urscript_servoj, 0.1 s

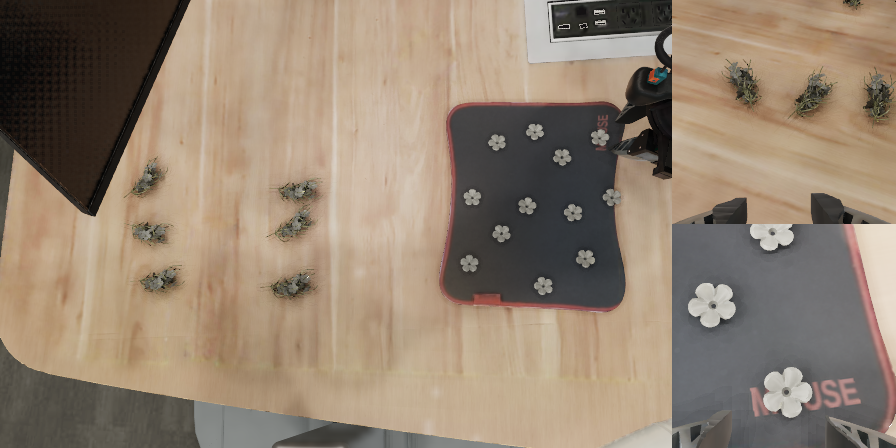R joints -6 -22 -26 -60 39 -10 61, 414 -433 41, 12 41 -90, 96 -27 0, 34. L joints 72 17 -37 -89 -63 -23 -65, 295 397 170, 24 -71 -66, -94 -33 2, 24. Camera 120 -205 842, 24 16 -96, -1 -99 -17
servoj([-0.1134, -0.3769, -0.4502, -1.0481, 0.6770, -0.1709, 1.0574]) # right
rq_move(146) # right
servoj([1.2644, 0.2972, -0.6379, -1.5542, -1.1082, -0.4028, -1.1260]) # left
rq_move(179) # left

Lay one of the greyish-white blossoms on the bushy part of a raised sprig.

servoj([1.0597, 0.2066, -0.4981, -1.5888, -1.0484, -0.3500, -1.1198]) # left
rq_move(182) # left
